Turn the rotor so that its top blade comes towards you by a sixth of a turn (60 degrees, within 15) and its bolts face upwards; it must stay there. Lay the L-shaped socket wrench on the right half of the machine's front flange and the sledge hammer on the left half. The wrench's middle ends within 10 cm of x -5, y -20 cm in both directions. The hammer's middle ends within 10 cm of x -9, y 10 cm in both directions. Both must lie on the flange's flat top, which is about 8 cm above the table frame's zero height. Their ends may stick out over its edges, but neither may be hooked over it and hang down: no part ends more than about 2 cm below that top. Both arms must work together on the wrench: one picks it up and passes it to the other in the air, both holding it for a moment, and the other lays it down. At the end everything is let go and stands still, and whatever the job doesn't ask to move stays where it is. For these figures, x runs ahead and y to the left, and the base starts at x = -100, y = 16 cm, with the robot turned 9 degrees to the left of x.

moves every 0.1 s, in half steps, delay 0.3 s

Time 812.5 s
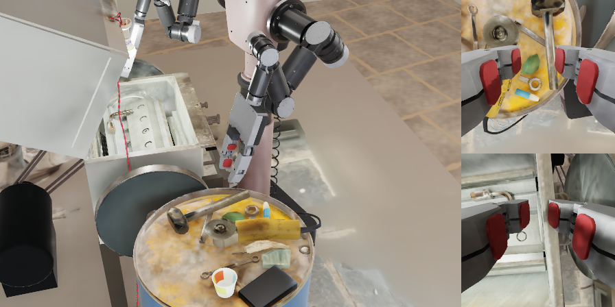C537 R380808799466594491488505599033e436766817 L495791608473596490464500593057e536747639 E490560

B498506479
B498506479
B498506479
B498506479
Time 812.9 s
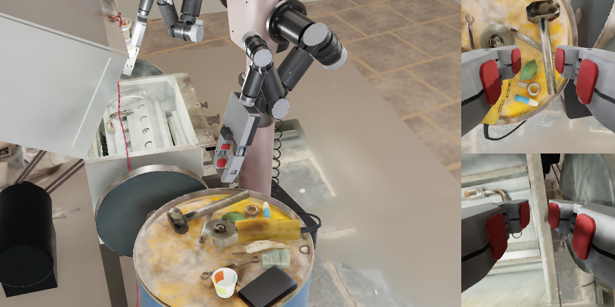C537 R382808804466594493491505600033e439766819 L489791608473596491467500594057e532747638 E490560

B498506479
B498506479
B498506479
B498506479
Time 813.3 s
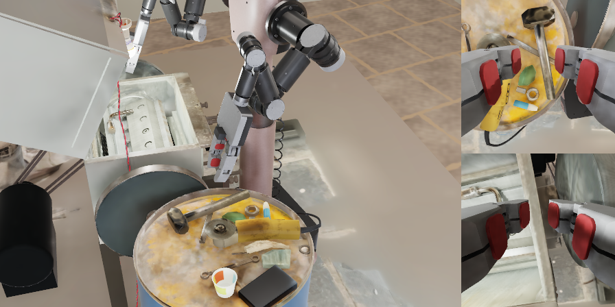C537 R385808808466594494495505600033e442766822 L484791609472596492471500596057e528747637 E490560

B498506479
B498506479
B498506479
B498506479
